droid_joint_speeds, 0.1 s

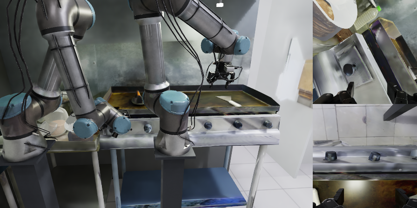R joints 23 -97 124 -122 -78 -66, 340 -618 173, 22 0 -97, 0 100 0, 87. L joints -12 -59 138 -128 -35 -15, 287 -36 -20, 88 18 -43, 46 -43 77, 62. Camera -678 -193 465, 94 -6 -35, -6 -100 0

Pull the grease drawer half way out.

[0.00, 0.00, 0.00, 0.00, 0.00, 0.00, 0.00, -0.26, 0.46, -0.04, 0.46, 0.08, 0.64, 0.29]
